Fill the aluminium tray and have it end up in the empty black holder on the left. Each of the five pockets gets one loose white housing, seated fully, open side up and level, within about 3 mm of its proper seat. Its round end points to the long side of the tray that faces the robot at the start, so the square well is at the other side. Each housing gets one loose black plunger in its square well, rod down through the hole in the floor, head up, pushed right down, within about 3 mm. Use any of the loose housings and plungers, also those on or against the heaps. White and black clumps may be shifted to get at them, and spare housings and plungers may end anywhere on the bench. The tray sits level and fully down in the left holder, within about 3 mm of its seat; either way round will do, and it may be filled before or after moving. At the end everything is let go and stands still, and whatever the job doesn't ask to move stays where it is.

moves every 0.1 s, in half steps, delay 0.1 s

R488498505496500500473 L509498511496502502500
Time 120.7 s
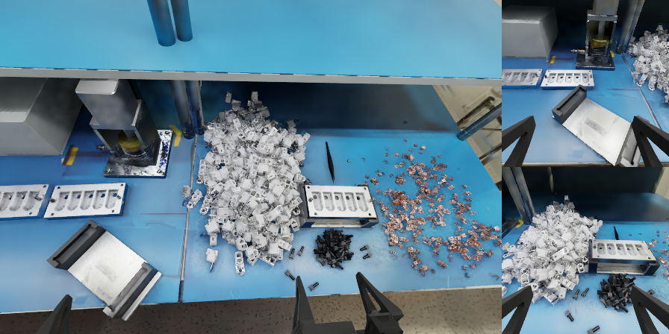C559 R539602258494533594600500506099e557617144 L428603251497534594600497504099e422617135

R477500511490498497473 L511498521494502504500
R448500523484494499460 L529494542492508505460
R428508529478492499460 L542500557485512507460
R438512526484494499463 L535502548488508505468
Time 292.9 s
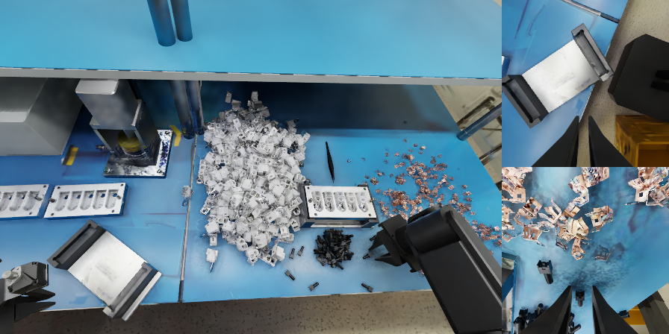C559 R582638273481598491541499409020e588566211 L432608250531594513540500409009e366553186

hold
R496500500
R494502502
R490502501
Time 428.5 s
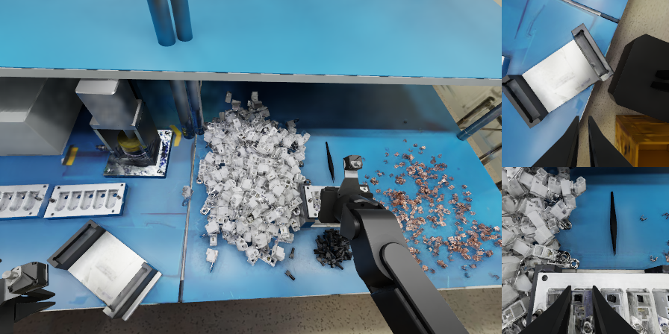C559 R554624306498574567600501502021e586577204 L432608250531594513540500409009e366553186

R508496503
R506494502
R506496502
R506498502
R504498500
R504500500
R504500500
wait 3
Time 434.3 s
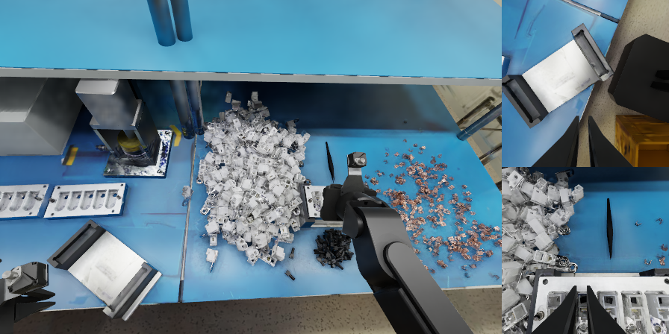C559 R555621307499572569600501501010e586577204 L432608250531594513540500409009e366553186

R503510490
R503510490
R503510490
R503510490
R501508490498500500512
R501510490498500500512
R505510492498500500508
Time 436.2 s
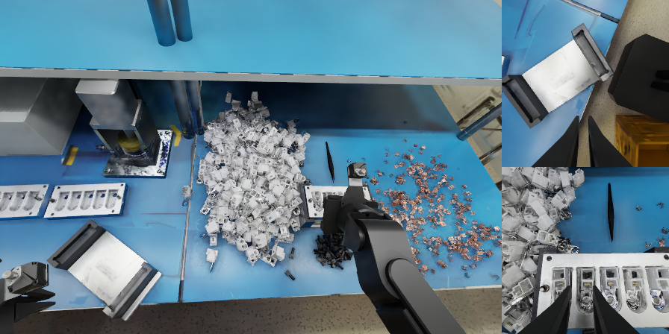C559 R554623298500576565600501500022e590579200 L432608250531594513540500409009e366553186

R498448474510496501500
R499450484510496501500
R505458484508498501500
R507462484508498501500
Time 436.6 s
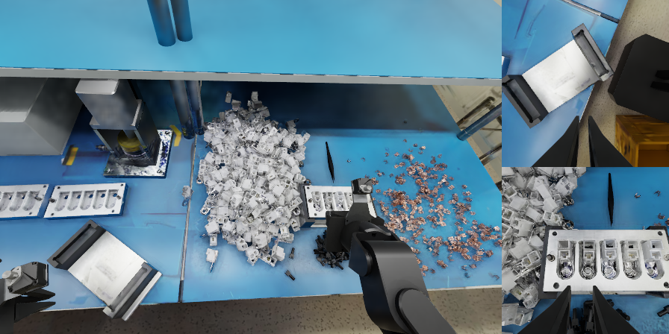C559 R554621290499576565600501501022e594580194 L432608250531594513540500409009e366553186

R507462490508498501500
R507462492508500501500
R506462498508500499500
R506464498508498499500
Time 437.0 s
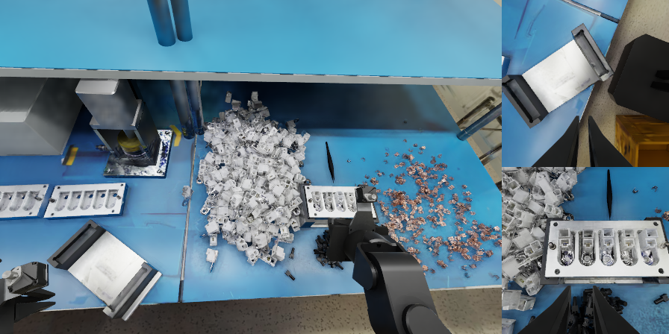C559 R554620287499576565600501501022e596580192 L432608250531594513540500409009e366553186

R506464496506500500500
R509466493
R506466500508498501500e509500491
R506466506508498501500e507500492
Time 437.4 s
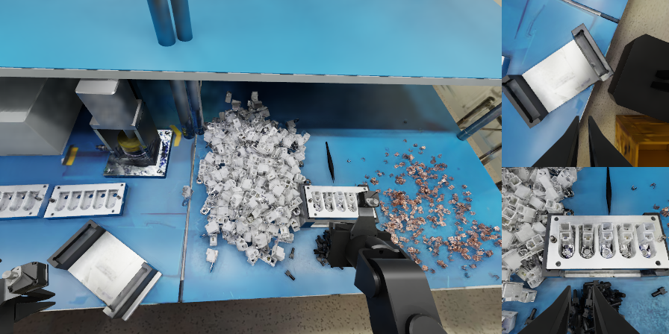C559 R554619285499576565600500501022e597580190 L432608250531594513540500409009e366553186

R505470508506500500500
R499470510508498501500
R499470510508498501500
R499470508506500500500
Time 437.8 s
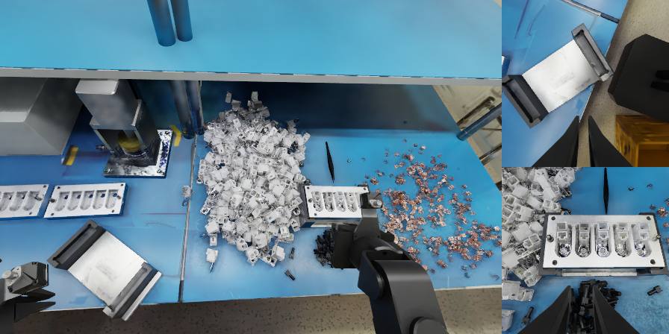C559 R555619284499576565600500501022e597581189 L432608250531594513540500409009e366553186

R501474508
R503480508
R505484508
R504488504
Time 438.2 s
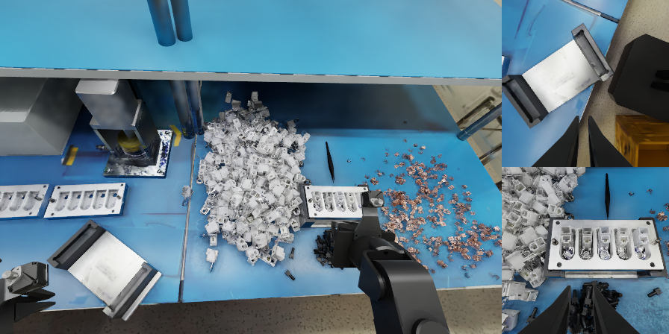C559 R554617285499574567600501501022e597581189 L432608250531594513540500409009e366553186

R502494502
hold
hold
hold
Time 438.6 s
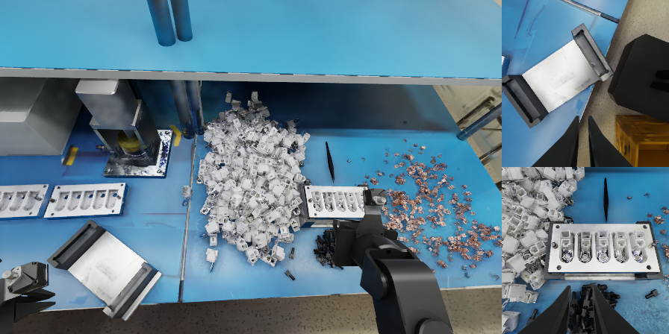C559 R555616285499574567600500501022e597580190 L432608250531594513540500409009e366553186

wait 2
R496498496496498500500
R491498491494498498500
R475498480488496495500
R460504469482494493500
R446516466478490493500
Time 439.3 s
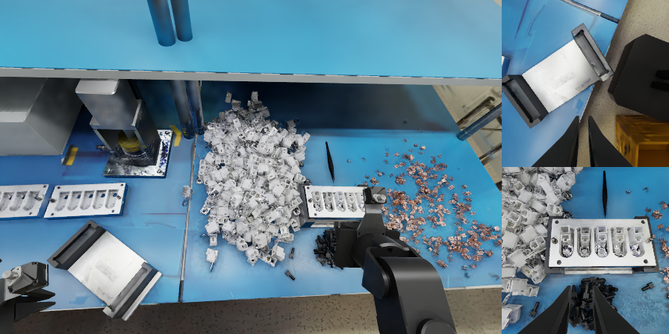C559 R553615282502579561600497501022e597579192 L432608250531594513540500409009e366553186

R440524464476488494500
R440530466478490495500
R432536465478490495500
R430540465476488496500
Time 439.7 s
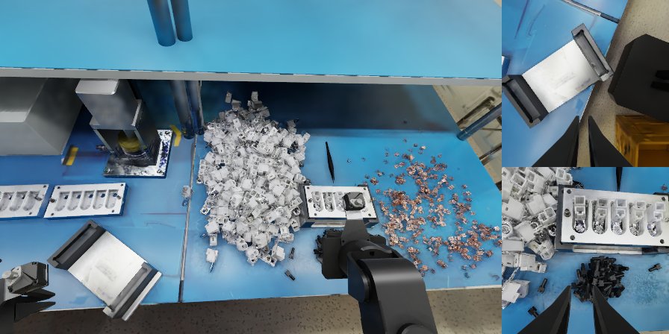C559 R548618276504587549600492505022e595578195 L432608250531594513540500409009e366553186

R436540466476488496500
R444542466474490494500
R448546468474490494500
R465536484484494497500e478488529
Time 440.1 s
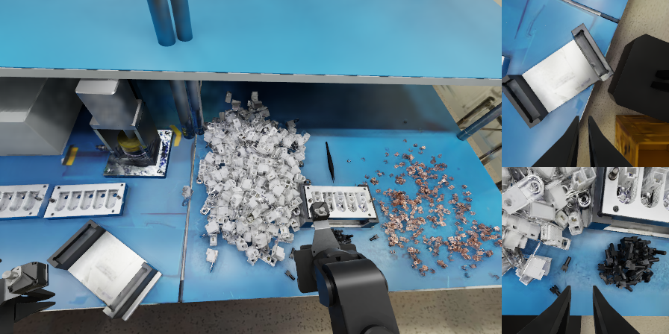C559 R537624269505594533599490514022e590578200 L432608250531594513540500409009e366553186

R471536484486496497500e482484529
R477534482482494493500
R481536481482496495500
R477536482486498497500
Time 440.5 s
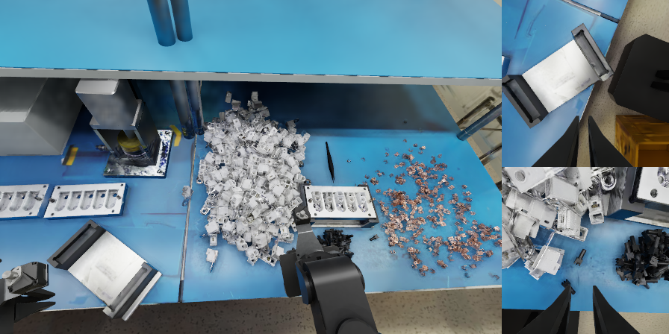C559 R535628267506596527598489516022e588576204 L432608250531594513540500409009e366553186

R473532484488496497500e480488525
R479524489488472493500e494468528
R492512497493448485500
R508512499491432483500
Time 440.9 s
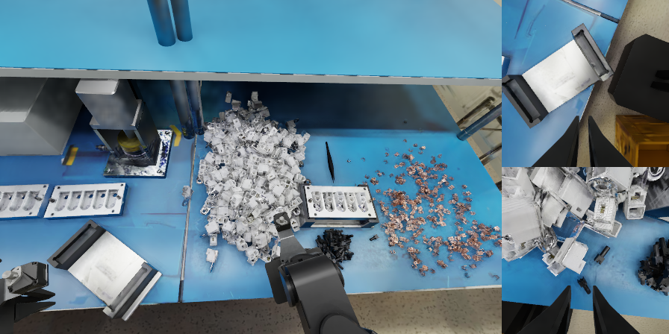C559 R528630265505597522591487538022e586571208 L432608250531594513540500409009e366553186

R520516497489418477500
R524514502492416475500
R520512503493416478500
R520514503494414476500
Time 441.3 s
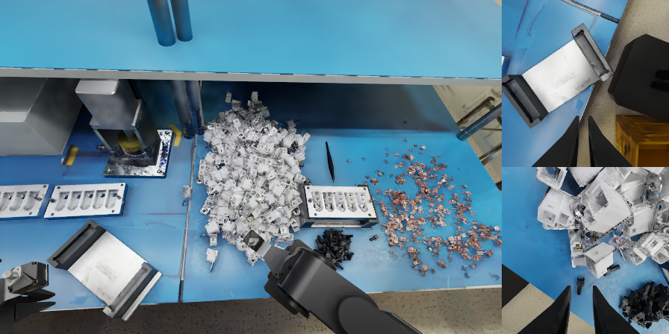C559 R528631264503598521544480587022e589560212 L432608250531594513540500409009e366553186

R522514503492414473500e484444535
R522512505492416475500
R513510509493416478500
R504512504491414477500
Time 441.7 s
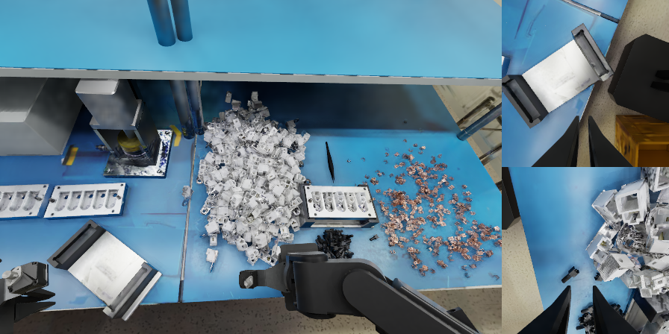C559 R532631265506598521476480595022e586550218 L432608250531594513540500409009e366553186

R492510501491410477500
R490508499491410479500
R490506495491410479500
R483504485491422481500
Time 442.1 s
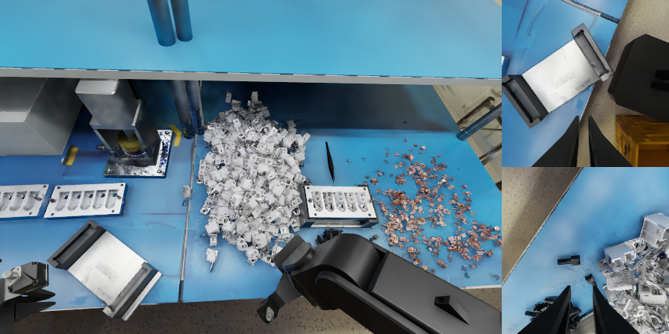C559 R534632268506597522420492560022e579541224 L432608250531594513540500409009e366553186

R477504478491434485500e458460523
R485512483495462492500e471486514
R491518483494490496500
R493522491496496498500
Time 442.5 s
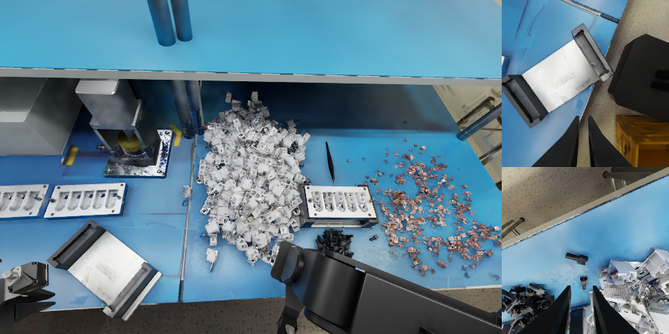C559 R532632266506597522407498536022e575534227 L432608250531594513540500409009e366553186

R492520499
R498524502
R502522502
R502522500
